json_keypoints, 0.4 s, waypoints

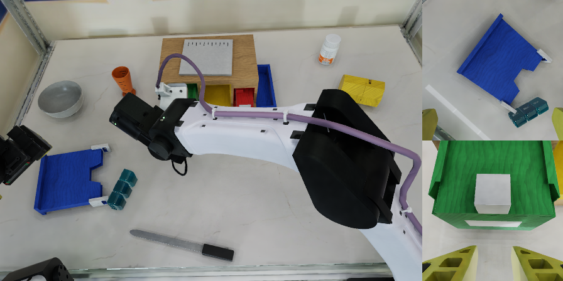R 355 112 70, 70 0 -71, 0 -100 -1, 25. L 188 367 180, 39 15 -91, 72 -66 20, 92. Camera -41 14 619, 54 4 -84, -1 -100 -5
{"right": {"points": [270.8, 111.4, 155.1, 355.3, 134.5, 70.0, 355.2, 89.4, 69.6]}, "left": {"points": [141.3, 349.7, 288.7, 228.5, 330.7, 190.9, 147.6, 404.2, 168.3]}}

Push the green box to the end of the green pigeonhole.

{"right": {"points": [269.5, 110.8, 157.5, 353.9, 130.7, 72.2, 353.8, 90.6, 72.2]}, "left": {"points": [141.3, 349.7, 288.6, 228.8, 330.4, 191.0, 147.3, 404.5, 168.1]}}
